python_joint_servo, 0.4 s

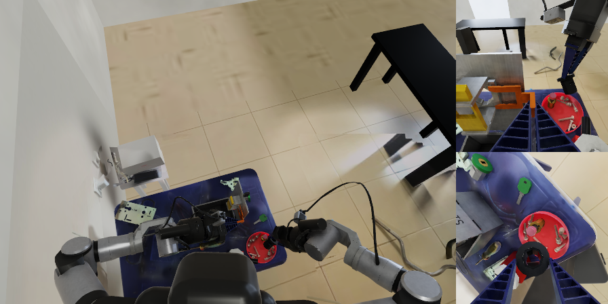R joints -34 -91 56 -125 -82 38 -21, 278 -234 139, 21 36 -91, -42 -81 -42, 46. L joints -44 50 -69 -112 44 9 85, 330 -89 196, 27 -90 -34, -96 -29 0, 7. Camera 73 -40 1272, 46 0 -89, 1 -100 1
right.servo_j([-0.586, -1.592, 0.971, -2.179, -1.439, 0.661, -0.375])
right.gripper.move(0.046)
left.servo_j([-0.772, 0.879, -1.197, -1.951, 0.774, 0.152, 1.487])
left.gripper.move(0.007)

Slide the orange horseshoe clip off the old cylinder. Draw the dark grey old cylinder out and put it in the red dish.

right.servo_j([-0.466, -1.540, 0.995, -2.422, -0.672, 0.755, 0.039])
right.gripper.move(0.001)
left.gripper.move(0.000)
